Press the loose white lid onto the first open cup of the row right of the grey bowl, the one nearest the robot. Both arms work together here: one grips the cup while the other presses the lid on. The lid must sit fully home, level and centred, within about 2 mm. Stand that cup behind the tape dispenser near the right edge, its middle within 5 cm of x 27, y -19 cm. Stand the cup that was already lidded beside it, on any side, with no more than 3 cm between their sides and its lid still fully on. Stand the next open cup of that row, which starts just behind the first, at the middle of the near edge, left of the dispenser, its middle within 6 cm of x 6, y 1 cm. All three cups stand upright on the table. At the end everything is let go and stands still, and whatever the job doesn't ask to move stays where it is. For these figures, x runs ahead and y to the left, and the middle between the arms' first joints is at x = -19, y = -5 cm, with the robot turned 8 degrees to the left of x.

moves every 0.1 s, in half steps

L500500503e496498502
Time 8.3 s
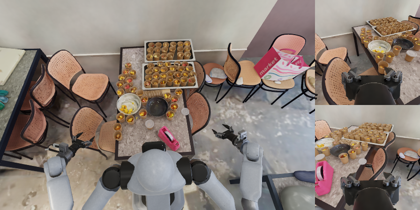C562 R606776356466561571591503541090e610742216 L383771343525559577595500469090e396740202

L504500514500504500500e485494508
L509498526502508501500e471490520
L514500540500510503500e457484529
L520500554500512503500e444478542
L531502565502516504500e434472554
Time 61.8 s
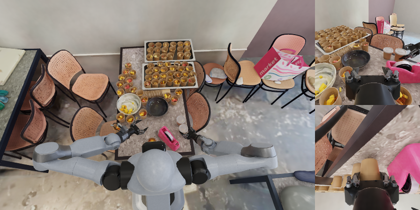C562 R551824369446556563424500435065e637711290 L478791368563550559568500427077e363703290

R500510503
R500510503
R500510503
R500508503
R502504501
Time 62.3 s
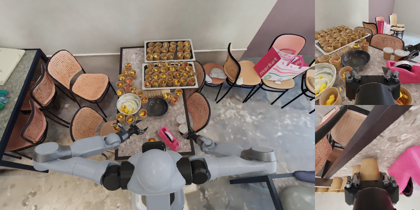C562 R550826369446555563424500435065e637716286 L478791368563550559568500427077e363703290

hold
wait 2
R500504500
R500506500
R500508500
R502508501
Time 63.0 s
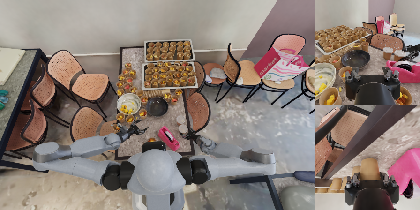C562 R550828369446555563424500435065e638718284 L478791368563550559568500427077e363703290

R502506501
R502504501
R500504500
R500500500
hold
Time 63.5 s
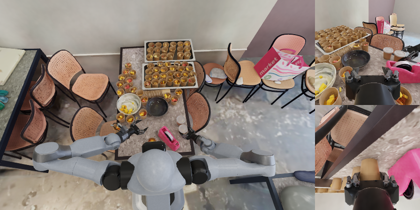C562 R550828370446555563424501435065e638720283 L478791368563550559568500427077e363703290

hold
hold
hold
R498500499500500500519
R498500499500500500519
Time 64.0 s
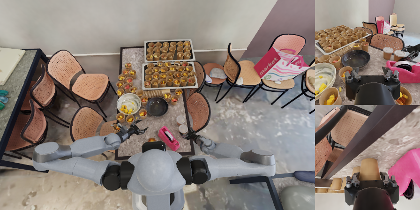C562 R550828370446555563424501435073e637718284 L478791368563550559568500427077e363703290

R498500499500500500514
hold
R513478485
R526458469
R527452458
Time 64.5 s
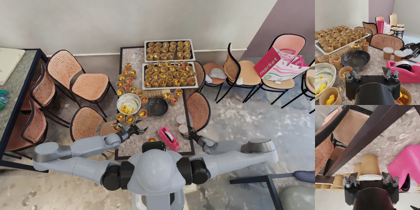C562 R554822366446554564424501435082e634703295 L478791368563550559568500427077e363703290

R530448455
R532424459e449380520
R535408459e453376466
R519440477
R507480495
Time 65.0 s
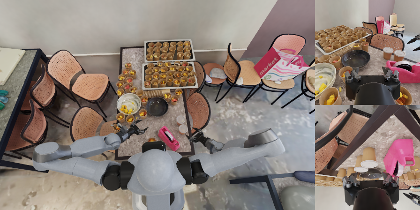C562 R560806358446555563424501435082e624678298 L478791368563550559568500427077e363703290

hold
hold
hold
hold
hold
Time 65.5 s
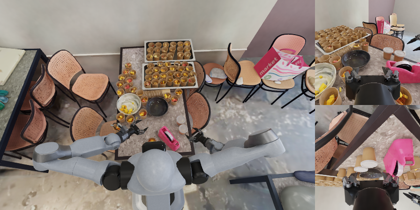C562 R560806358446555563424501435082e624677298 L478791368563550559568500427077e363703290

hold
hold
hold
hold
hold
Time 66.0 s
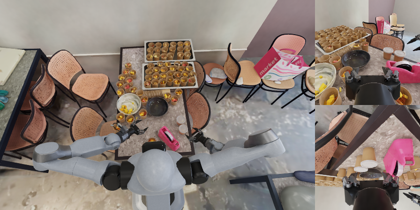C562 R560806358446555563424501435082e624678298 L478791368563550559568500427077e363703290

hold
hold
hold
hold
hold
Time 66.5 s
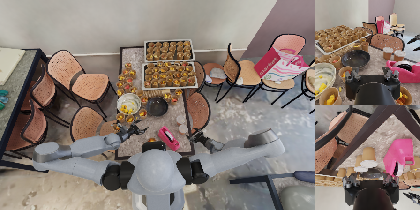C562 R560806358446555563424501435082e624678298 L478791368563550559568500427077e363703290

done
